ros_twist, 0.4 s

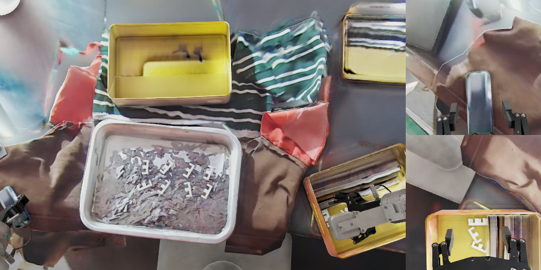R 214 -215 101, -17 37 -91, 91 41 0, 69. L 176 539 44, 36 30 -88, 65 -76 0, 63. Camera 186 86 1000, 21 2 -98, 8 -100 0

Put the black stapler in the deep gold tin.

right_twist: {linear: {x: 0.000, y: 0.000, z: 0.000}, angular: {x: 0.00, y: 0.00, z: 0.00}}
right_gripper: {position: 0.070}
left_twist: {linear: {x: 0.007, y: 0.005, z: -0.032}, angular: {x: 0.00, y: 0.00, z: -0.02}}
left_gripper: {position: 0.062}
